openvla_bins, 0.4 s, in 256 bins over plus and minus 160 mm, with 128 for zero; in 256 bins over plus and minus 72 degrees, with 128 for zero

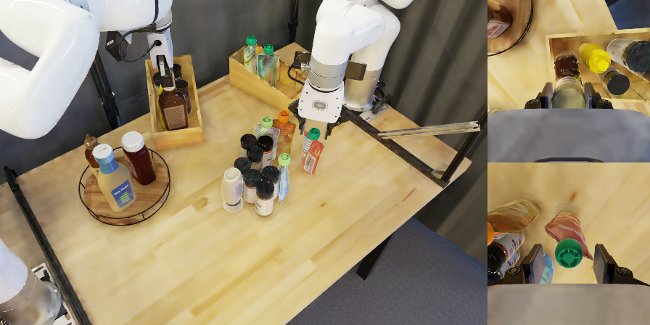R 183 -81 1009, 0 63 77, 96 22 -17, 54. L -202 -223 1033, 0 62 78, -12 -78 62, 36. Camera 890, 0 -63 -78

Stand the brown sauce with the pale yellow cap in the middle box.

128 132 133 128 128 128 156 128 137 140 128 128 128 58
